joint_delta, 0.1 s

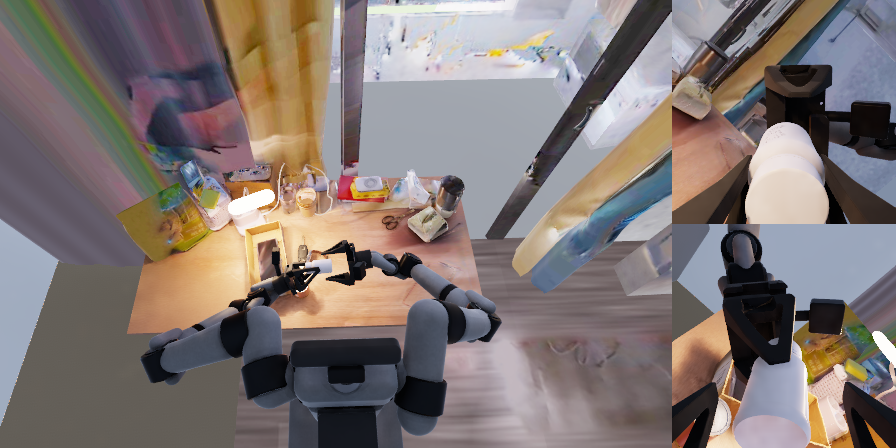R joints -20 42 -47 -95 -1 -54 -36, 355 39 230, -11 99 -6, 71 12 70, 79. L joints -6 72 -47 -117 84 -12 -55, 355 74 220, 33 -92 21, -70 -9 71, 41. Camera -153 10 1344, 51 0 -86, -3 -100 -2

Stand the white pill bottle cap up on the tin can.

R500500500500500500500501 L454511511507458553549483
